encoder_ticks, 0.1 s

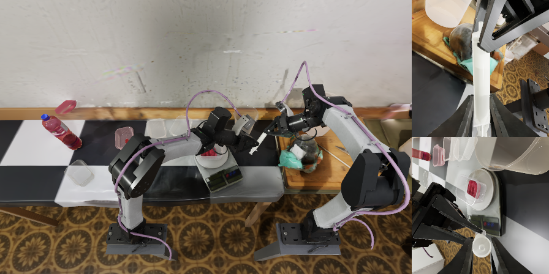R joints 2 93 76 -61 -48 -3, 321 -172 209, 11 75 -65, 24 -66 -72, 15. L joints -44 110 70 11 41 -13, 294 -123 176, 2 -93 -37, -83 -23 51, 15. Camera -120 44 883, 53 2 -85, 0 -100 -2
2076,3108,2918,1353,1498,2013,15,1550,3299,2840,2175,2511,1898,15

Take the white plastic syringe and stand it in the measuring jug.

2075,3109,2919,1350,1494,2011,11,1550,3299,2840,2175,2511,1898,37
